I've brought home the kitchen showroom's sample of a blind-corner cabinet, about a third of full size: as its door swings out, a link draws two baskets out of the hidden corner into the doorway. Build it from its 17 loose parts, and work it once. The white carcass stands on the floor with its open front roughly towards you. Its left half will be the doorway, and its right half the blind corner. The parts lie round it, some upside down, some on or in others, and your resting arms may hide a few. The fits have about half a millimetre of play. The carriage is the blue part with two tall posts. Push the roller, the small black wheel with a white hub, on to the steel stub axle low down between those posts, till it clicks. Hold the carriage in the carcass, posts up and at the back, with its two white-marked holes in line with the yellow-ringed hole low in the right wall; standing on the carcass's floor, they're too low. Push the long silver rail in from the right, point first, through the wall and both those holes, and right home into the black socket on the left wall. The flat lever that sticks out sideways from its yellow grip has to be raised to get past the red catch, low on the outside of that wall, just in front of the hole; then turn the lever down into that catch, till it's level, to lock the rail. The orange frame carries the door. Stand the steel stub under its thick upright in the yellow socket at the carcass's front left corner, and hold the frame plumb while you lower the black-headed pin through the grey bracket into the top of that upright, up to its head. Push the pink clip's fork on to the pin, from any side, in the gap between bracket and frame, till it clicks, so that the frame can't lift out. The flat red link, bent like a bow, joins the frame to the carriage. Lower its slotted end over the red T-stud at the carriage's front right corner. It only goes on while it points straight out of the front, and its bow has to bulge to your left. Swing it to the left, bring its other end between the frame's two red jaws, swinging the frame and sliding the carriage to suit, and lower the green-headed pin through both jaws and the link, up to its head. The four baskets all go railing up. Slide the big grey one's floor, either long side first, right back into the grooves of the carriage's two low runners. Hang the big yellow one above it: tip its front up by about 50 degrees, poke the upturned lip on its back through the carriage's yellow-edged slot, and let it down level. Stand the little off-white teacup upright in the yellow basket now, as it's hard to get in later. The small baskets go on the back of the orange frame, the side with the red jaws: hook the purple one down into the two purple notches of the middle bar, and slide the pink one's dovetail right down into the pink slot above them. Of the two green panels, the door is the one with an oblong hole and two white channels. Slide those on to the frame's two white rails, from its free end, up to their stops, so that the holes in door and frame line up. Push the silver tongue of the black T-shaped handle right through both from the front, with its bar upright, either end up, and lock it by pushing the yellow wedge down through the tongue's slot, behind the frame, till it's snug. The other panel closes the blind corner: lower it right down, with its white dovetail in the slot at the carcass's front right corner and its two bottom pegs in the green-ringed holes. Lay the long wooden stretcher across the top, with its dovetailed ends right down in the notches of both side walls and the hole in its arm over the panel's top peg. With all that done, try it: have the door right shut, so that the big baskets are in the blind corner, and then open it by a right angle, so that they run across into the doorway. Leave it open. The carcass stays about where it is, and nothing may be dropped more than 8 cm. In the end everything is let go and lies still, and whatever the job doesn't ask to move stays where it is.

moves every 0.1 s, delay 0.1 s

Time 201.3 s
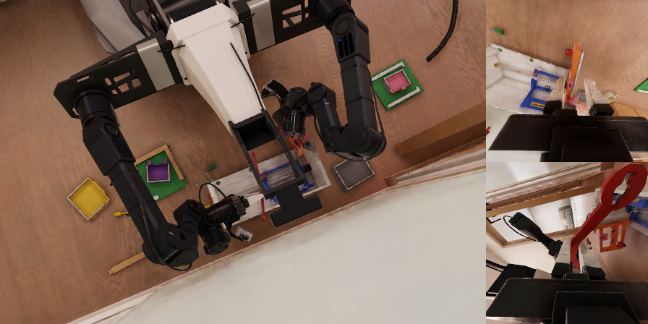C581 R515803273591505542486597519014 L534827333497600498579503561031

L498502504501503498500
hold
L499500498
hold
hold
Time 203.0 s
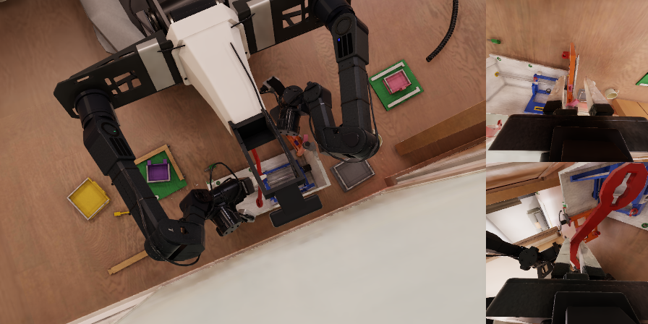C581 R514816288576548544446584501014 L534828335501600499583500556031

R502524524495494517490
R503524524494494516490
R503525524495494517490
R503525524495494517490
R503525523495495517490
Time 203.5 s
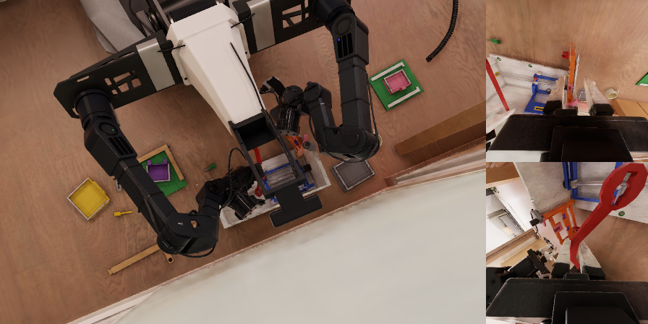C581 R514827296556571543426566487014 L534828335501600499583500556031

R503525523495495517490
R503525524495494517490
R503525524494494517490
R502525523494494517490
R502526524494495517490
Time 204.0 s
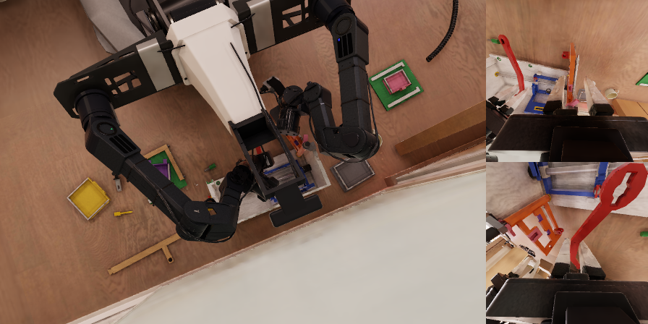C581 R515838304528589537411538474014 L534828335501600499583500556031

R501526522494495517490
R501525521494495515490
R501518517496496511490
R501516511498497508490
R500515505498498506490
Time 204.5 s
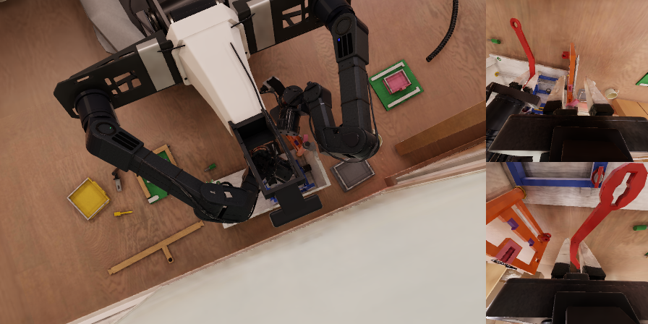C581 R515848311503596529407513466014 L534828335501600499583500556031

R500515502497499505490
R499512503498499505490
R499511503499499504490
R499510502499499503490
R499510501498499504490
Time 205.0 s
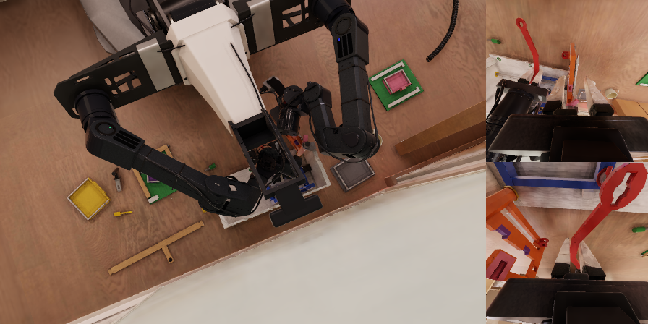C581 R516853311496596526407506463014 L534828335501600499583500556031

R498510502498499504490
R499509503499499503490
R498506503
R498504502
R499502501
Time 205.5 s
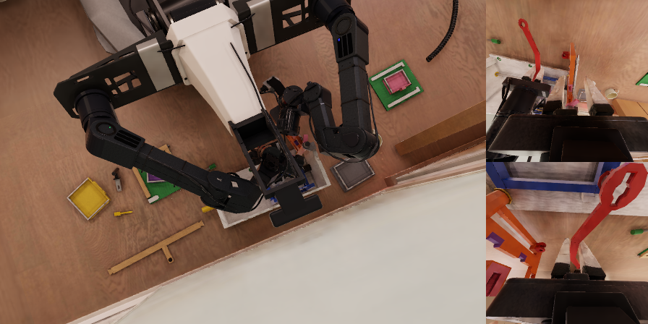C581 R516855311492597524408502461014 L534828335501600499583500556031

R498502501
R498502502
R499502502
R499501501
hold
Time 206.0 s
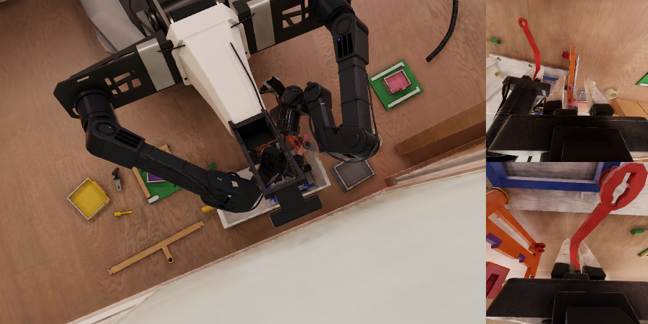C581 R516856312491597524408501461014 L534828335501600499583500556031

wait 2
R501501499
R502504500
R502506500500501499490
R501506501
R501506501
R501506502
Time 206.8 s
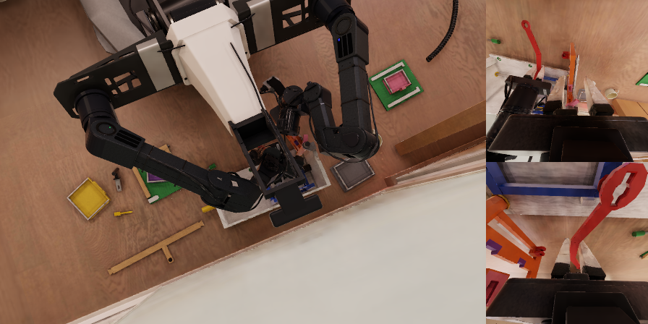C581 R516858311492597523407501463014 L534828335501600499583500556031

R501504502
R500502501
hold
hold
hold
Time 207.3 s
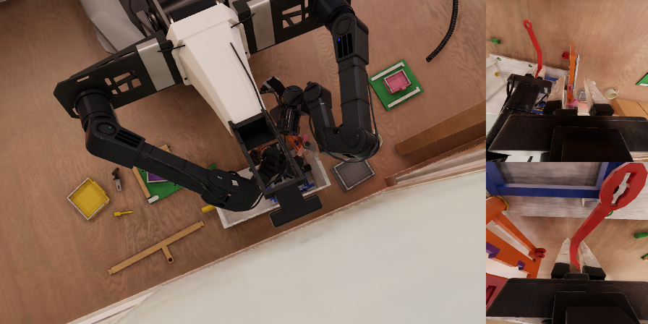C581 R516859311492597523407501462014 L534828335501600499583500556031

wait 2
R499500501
R500503501
R500506500
R500508501
R499508501
R499507501
R500508500
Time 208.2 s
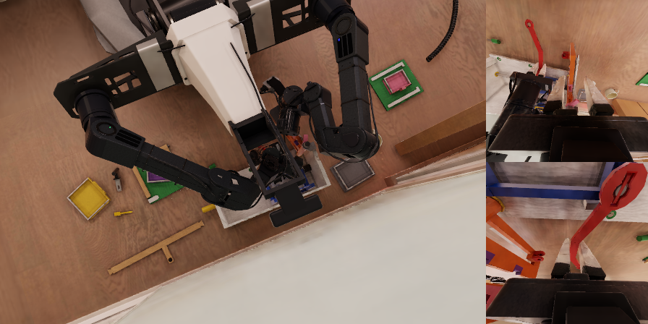C581 R516862311492597523408501462014 L534828335501600499583500556031

R500505500
R500502501
hold
hold
L501509500
L501517499
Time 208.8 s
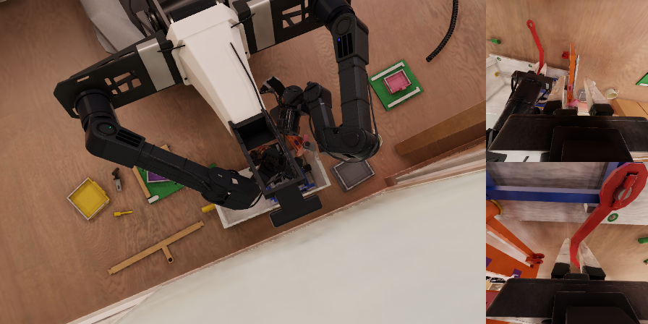C581 R516863311492597523407501462014 L533828335500600499583500556031

L502520500
L503518502
L502514502
L501510501
L501509501
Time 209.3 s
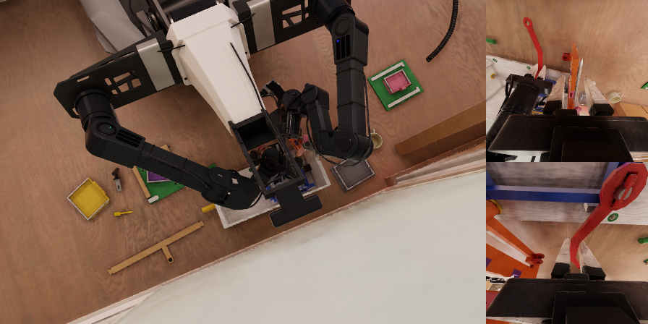C581 R516863311492597523407501462014 L533835334500600499583501556031

L501509501
L502509501500499499500
L501509501
L501509501
L501506501
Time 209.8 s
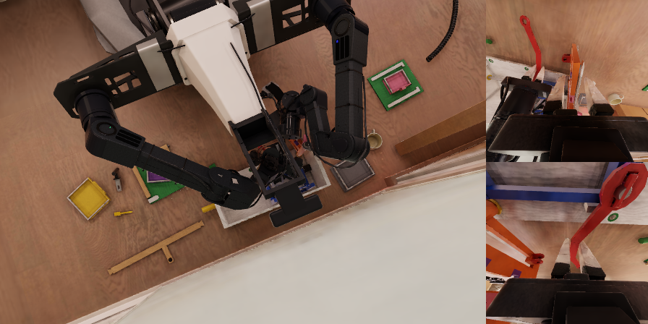C581 R516863311492597523407501462014 L533838334500600498582501557031

L501503501
L501502501501500500476
L501502501501500500476
L502501500500500500487
L501501500500500500491
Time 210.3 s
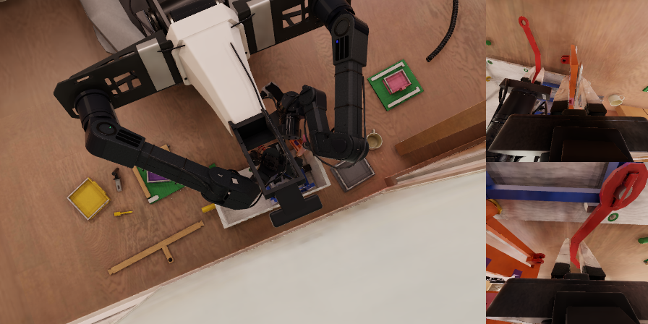C581 R516863311492597523407501462014 L533839334500600499582500557017

L501501500500500500491
L501501500500500500491
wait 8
R503500499500504499490
R505499498500508499490 L501500501
R507498498501509499490
R507498497501510500490
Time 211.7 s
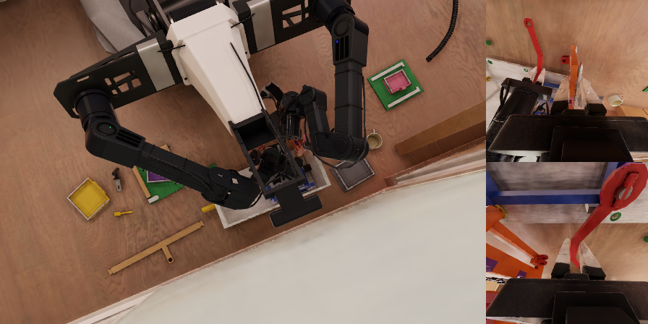C581 R518863312494597524405502468014 L533839334500600499582501557017

R507499496500511500490
R505499497500509500490
R506500496500509500490
R506499495500510500490
R506499495500510500490
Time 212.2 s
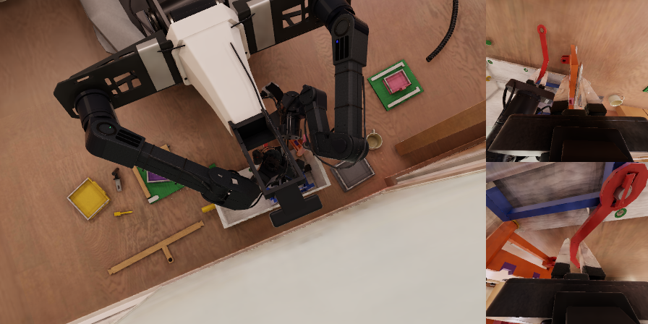C581 R521863311498597525401503484014 L533839334500600499582501557017

R506499495500510500490
R506499494500511500490
R505499494500509500490
R505499494500509500490
R506499493500511500490
